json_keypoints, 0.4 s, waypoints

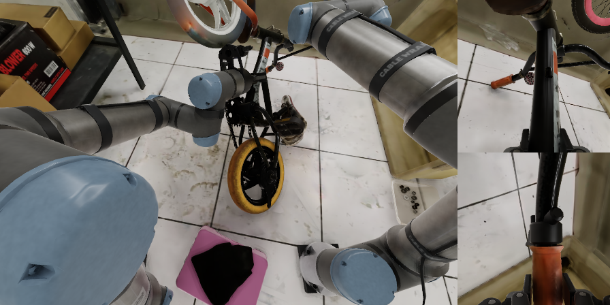R 725 -476 304, 30 -55 -78, 81 -28 51, 33. L 606 -132 263, 68 -55 -48, -32 -82 47, 32. Camera 76 -9 741, 44 -3 -90, -3 -100 2
{"right": {"points": [689.2, -410.0, 397.3, 703.5, -469.1, 290.5, 746.3, -483.8, 317.4]}, "left": {"points": [524.2, -66.2, 321.4, 597.8, -153.2, 275.6, 614.8, -110.1, 251.1]}}

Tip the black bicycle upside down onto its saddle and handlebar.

{"right": {"points": [686.3, -462.9, 365.9, 714.2, -511.9, 259.5, 730.7, -519.0, 269.1]}, "left": {"points": [520.6, -111.9, 337.0, 598.9, -177.7, 273.5, 605.5, -160.2, 266.6]}}
